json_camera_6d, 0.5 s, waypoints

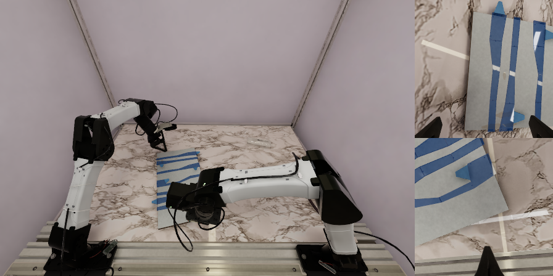R -15 270 568, -7 58 81, 98 20 -6, 0. L -222 35 838, 43 71 56, 32 46 -83, 94. Camera 647, 2 -77 -64
{"right": {"position": [-0.015, 0.270, 0.568], "rotation": [0.194, -0.791, 0.580, 0.979, 0.196, -0.059], "gripper": 0.000}, "left": {"position": [-0.222, 0.035, 0.838], "rotation": [0.842, -0.538, 0.030, 0.322, 0.459, -0.828], "gripper": 0.094}}

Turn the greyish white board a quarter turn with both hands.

{"right": {"position": [-0.017, 0.286, 0.578], "rotation": [0.198, -0.787, 0.584, 0.978, 0.199, -0.064], "gripper": 0.000}, "left": {"position": [-0.216, 0.051, 0.835], "rotation": [0.862, -0.506, -0.006, 0.245, 0.427, -0.870], "gripper": 0.094}}
